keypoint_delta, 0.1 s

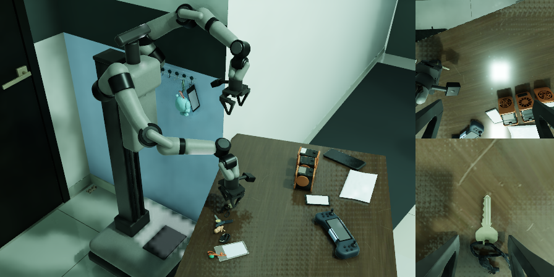R 96 1222 1325, 0 100 0, 56 0 -83, 48. L 111 909 1553, 0 100 -3, 57 2 82, 89. Camera 1244, 0 56 83, 100 0 0

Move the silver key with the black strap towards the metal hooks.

R501502500498500504504500497
